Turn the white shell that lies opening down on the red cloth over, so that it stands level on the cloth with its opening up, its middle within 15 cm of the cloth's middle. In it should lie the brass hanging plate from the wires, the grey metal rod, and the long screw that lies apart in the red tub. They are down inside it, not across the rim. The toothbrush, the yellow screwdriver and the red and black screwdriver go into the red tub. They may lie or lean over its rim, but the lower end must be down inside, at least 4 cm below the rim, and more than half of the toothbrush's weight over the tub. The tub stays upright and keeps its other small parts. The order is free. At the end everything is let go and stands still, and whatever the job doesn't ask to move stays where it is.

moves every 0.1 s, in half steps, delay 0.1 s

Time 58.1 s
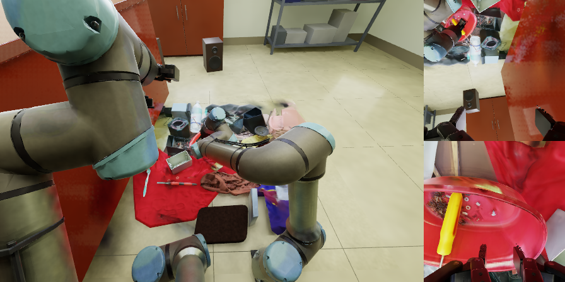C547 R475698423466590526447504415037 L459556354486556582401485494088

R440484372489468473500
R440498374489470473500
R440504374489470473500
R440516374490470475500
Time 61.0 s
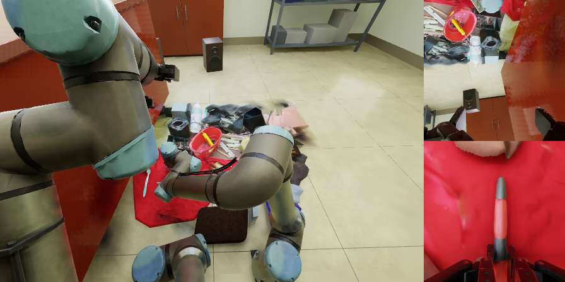C547 R448726365500600499494499400018 L459556354486556582401485494088

R500500502500500500484
R500500502500500500484
R500472502500500500484
R500444500
R500400504
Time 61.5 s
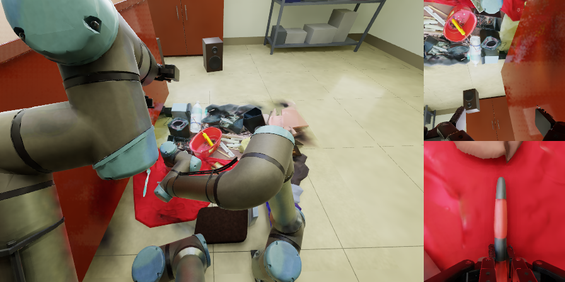C547 R449723366501600499494499400016 L459556354486556582401485494088

R499378506
R507378529503506510490
R515394550506510517490
R530426587509516529490
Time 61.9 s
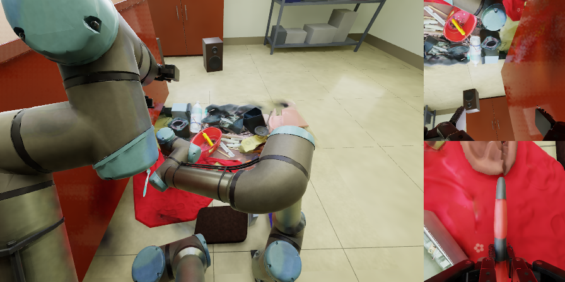C547 R449703369497600500492500400016 L459556354486556582401485494088

R533444612511520535490
R542464629510524541490
R542468629510524539490
R544470629512522539490
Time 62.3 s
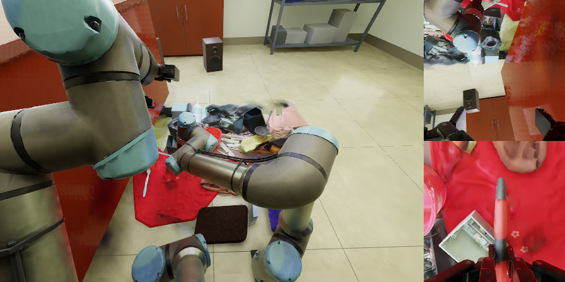C547 R456692389476597508479503402016 L459556354486556582401485494088

R544470629512522539490
R544472629512524539490
R546472631510524541490
R540472622510522537490
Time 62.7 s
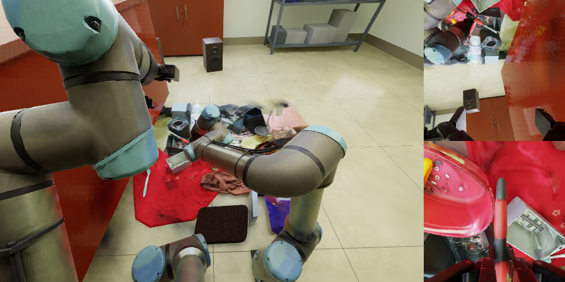C547 R464686413454586521464503407016 L459556354486556582401485494088

R537474610509520535490
R524482579508514523490
R519488556504510517490
R506494525503504506490
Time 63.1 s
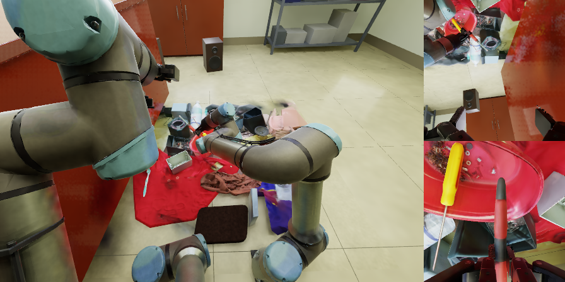C547 R470682431441574531453500412016 L459556354486556582401485494088

R503498510
hold
hold
hold
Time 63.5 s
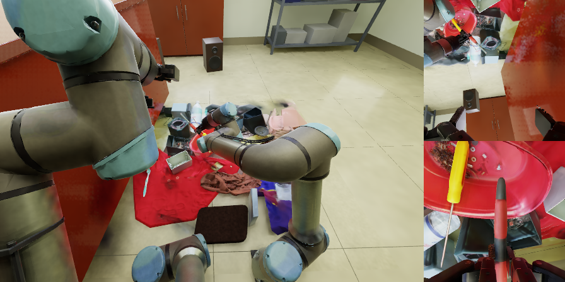C547 R471681433440573533452500412016 L459556354486556582401485494088

hold
R500530500
R500558500
R500596500
R500610500
R500602500
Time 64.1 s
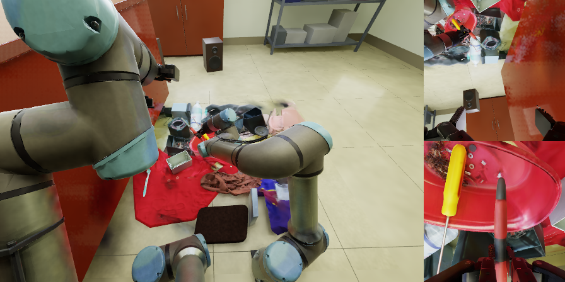C547 R471692433440573533452500412016 L459556354486556582401485494088

R500584500
R500556500
R500542500
R500520500
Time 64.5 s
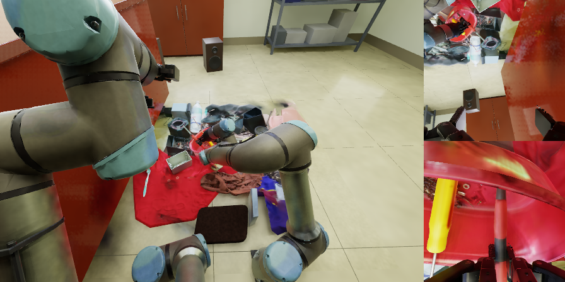C547 R471706433440573533452500412016 L459556354486556582401485494088

R500510500
hold
hold
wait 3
R500502500498500500518
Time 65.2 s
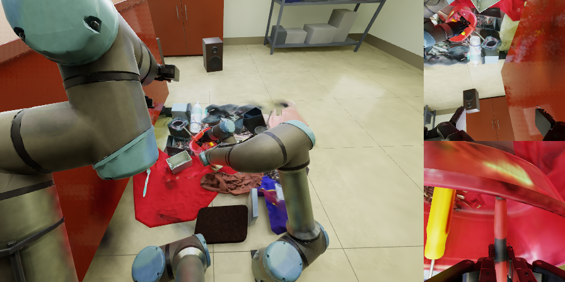C547 R471708433440573533452500412016 L459556354486556582401485494088

R500500500498500500518
R500498500500500502518
R500498500500500502510
hold
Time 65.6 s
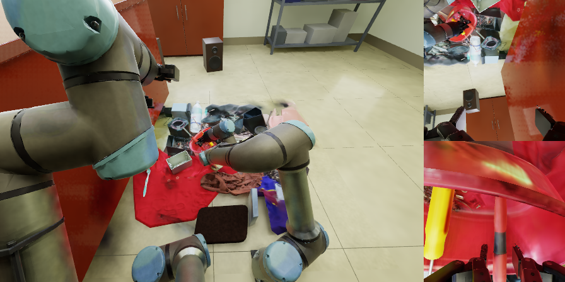C547 R471708433440573533452500412034 L459556354486556582401485494088

hold
hold
hold
R517480492500500500517
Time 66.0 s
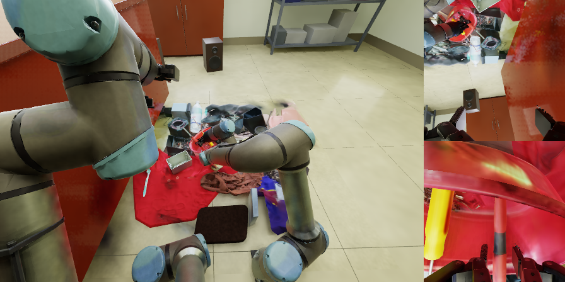C547 R471708433440573532452499412034 L459556354486556582401485494088

R534460481500500500517
R532444463500502498516
R517444453
R472456435500508498500
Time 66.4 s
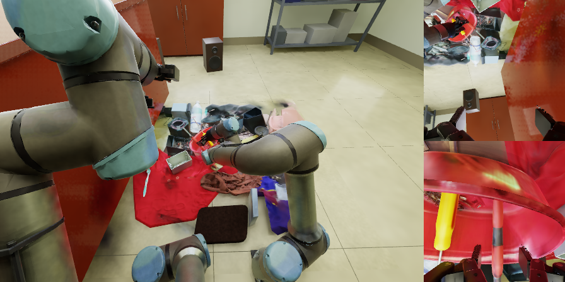C547 R475701429440573533451499413051 L459556354486556582401485494088

R439466422498510498500
R405474404498512498500
R399472400498512496500
R392478393498514496500
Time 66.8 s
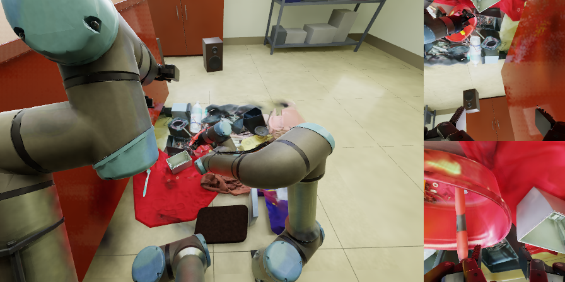C547 R464695415444574536446499416051 L459556354486556582401485494088

R392484393496516496500
R392498391496514496500
R392504393496514496500
R392516393496514496500
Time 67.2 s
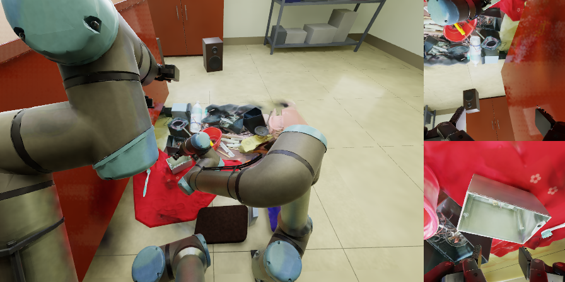C547 R444693395449577539438499421051 L459556354486556582401485494088

R392522393496514498500
R396534393498514496500
R396540395498514496500
R398552412498514496500
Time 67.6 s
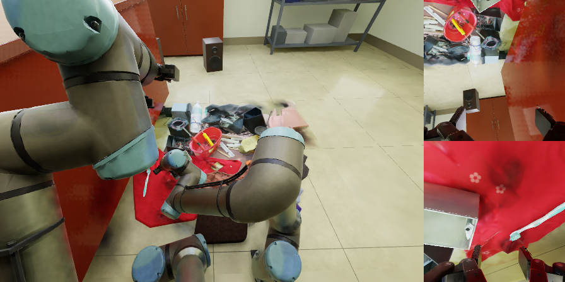C547 R424698375455579542431499428051 L459556354486556582401485494088

R399560428496512498500
R413576469498508498500
R424586499
R450576521
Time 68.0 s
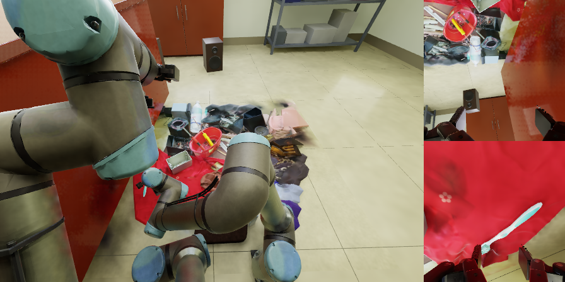C547 R407710365459580544426499432051 L459556354486556582401485494088

R466558523
R486528517
R493512507
hold
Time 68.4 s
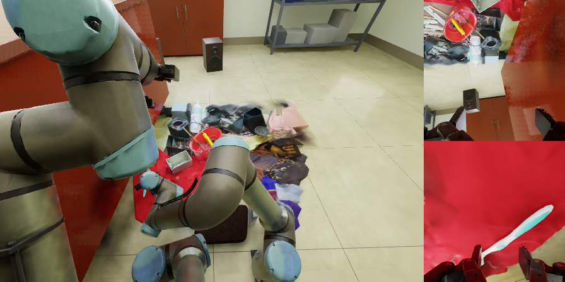C547 R401719368459580544426500433051 L459556354486556582401485494088

hold
R489514509500502500500
R480530520
R478538524
R484530521
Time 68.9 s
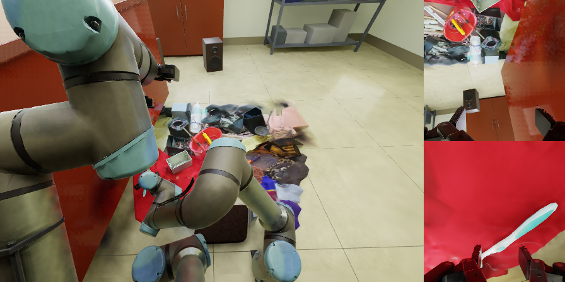C547 R398722370460580544426500433051 L459556354486556582401485494088

R489520511
R493514507
R498508502
R500504502
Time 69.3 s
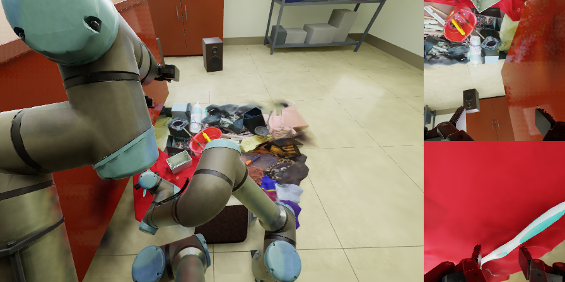C547 R396726373460580545426500433051 L459556354486556582401485494088

hold
hold
R500500500500502500460
R500500500500502500460
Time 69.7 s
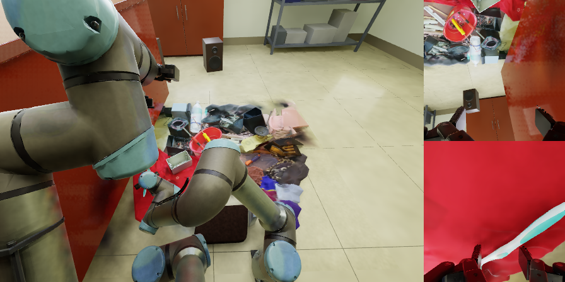C547 R396726373460580545426500433051 L459556354486556582401485494088

R500500500500502500460
R500500498500500500467
R500500498500500500481
R500500498500500500488
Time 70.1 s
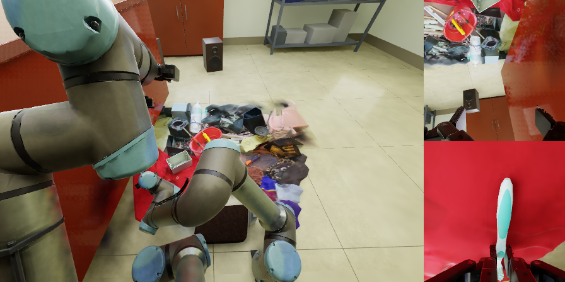C547 R396726373460580545425500434013 L459556354486556582401485494088

R500500500500500500488
R500500500500500500488
hold
R508476505498500498490
R513450509
R541428528493498493490
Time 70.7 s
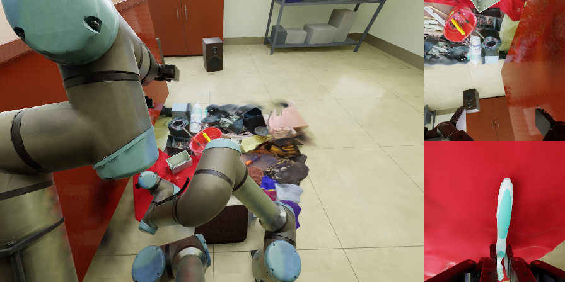C547 R397724373461581544425500434013 L459556354486556582401485494088

R562424542489496491490
R589418561485494487490
R596412566485494485490
R604408570484494482490
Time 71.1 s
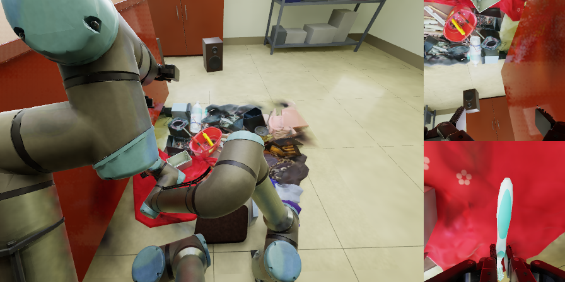C547 R410711381466586537427500432013 L459556354486556582401485494088

R602406568484494482490
R604410570483494484490
R606414571483496484490
R609420573484496482490
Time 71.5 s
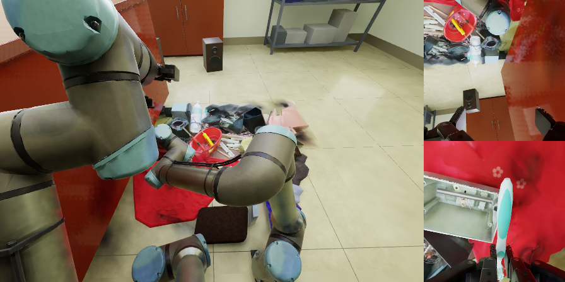C547 R429695394475593526430501429013 L459556354486556582401485494088

R611422573484494482490
R613428575482494482490
R615432576482494482490
R617440578482494480490
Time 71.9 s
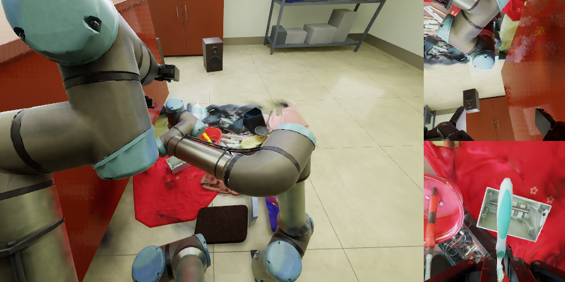C547 R450681407486598515432501426013 L459556354486556582401485494088

R621448578482492480490
R621454578480494480490
R621456578480494480490
R606478571484494482490
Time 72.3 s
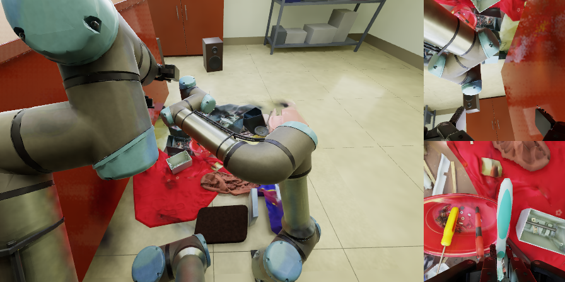C547 R472671421498600502436501424013 L459556354486556582401485494088

R592498561485494485490
R562544540491496489490
R545570529493498493490
R521580512
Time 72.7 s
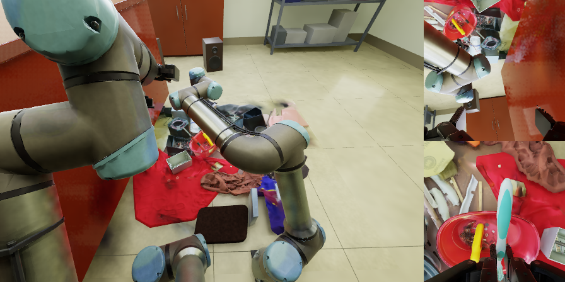C547 R487673431507600494438500421013 L459556354486556582401485494088

R509566507
R500538502
R500516500
hold
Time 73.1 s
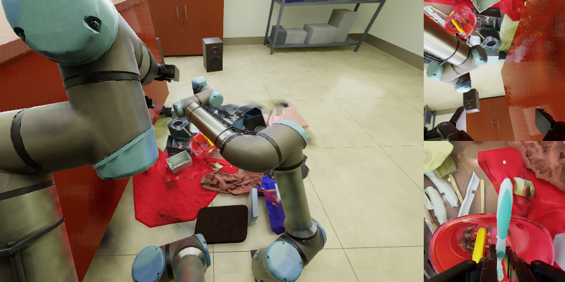C547 R489684433508599493438499421013 L459556354486556582401485494088

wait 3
R500528500
R500558500
R500594500
R500610500
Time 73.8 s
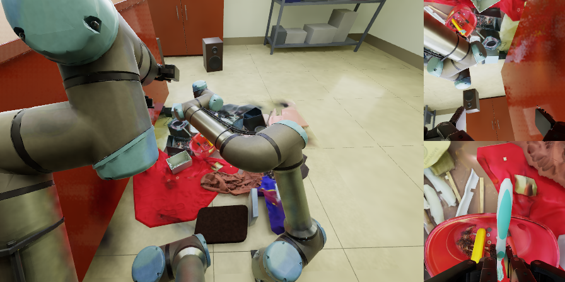C547 R489690433508599493438499421013 L459556354486556582401485494088

R500602500
R500586500
R500556500
R500542500
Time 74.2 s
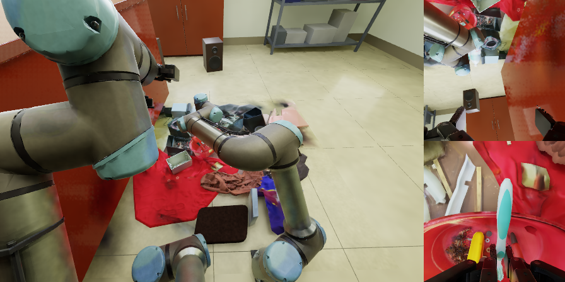C547 R489707433508599493438499421013 L459556354486556582401485494088

R500518500
R500510500
hold
hold
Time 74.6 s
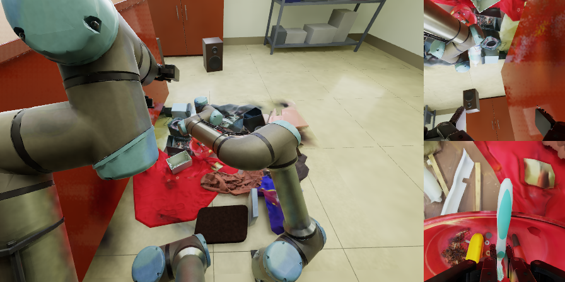C547 R489711433508599493438499421013 L459556354486556582401485494088

R500500500500500500518
R500500500500500500518
R500500500500500500518
R500500500500500500508
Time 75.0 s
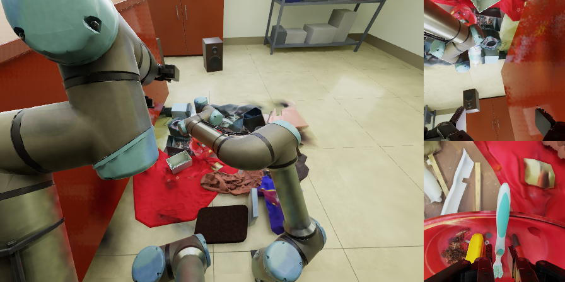C547 R489711433508599493438499421027 L459556354486556582401485494088

hold
hold
R500476500
R500452500
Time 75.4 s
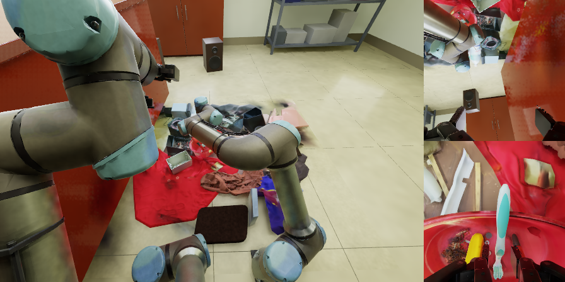C547 R489711433508599493438499421031 L459556354486556582401485494088

R500410500
R500386502
R488366503
R477364506
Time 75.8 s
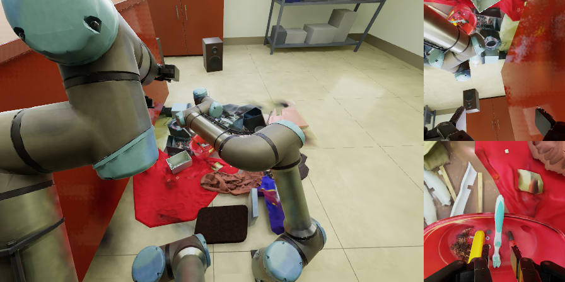C547 R489695433508599493438499421031 L459556354486556582401485494088

R461374508
R453390509
R457424508
R465446507
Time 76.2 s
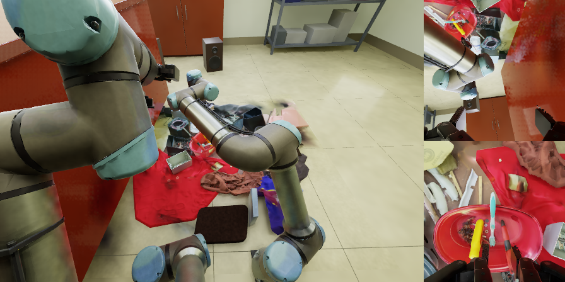C547 R482673434508599493438499421031 L459556354486556582401485494088

R482474504
R492490501
hold
hold
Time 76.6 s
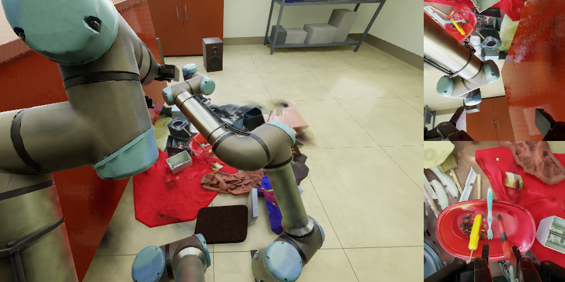C547 R479669435508599493438499421031 L459556354486556582401485494088

hold
hold
hold
hold
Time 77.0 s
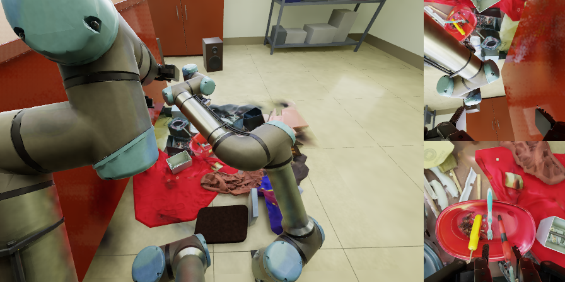C547 R479669435508599493438499421031 L459556354486556582401485494088

hold
hold
hold
hold
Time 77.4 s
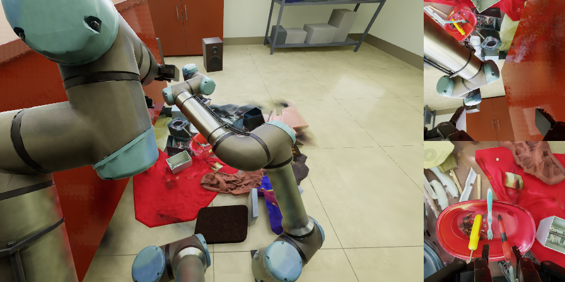C547 R479668435508599493438499421031 L459556354486556582401485494088

hold
hold
hold
hold
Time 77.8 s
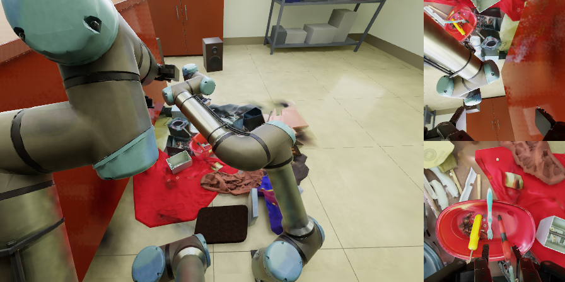C547 R479668435508599493438499421031 L459556354486556582401485494088

done
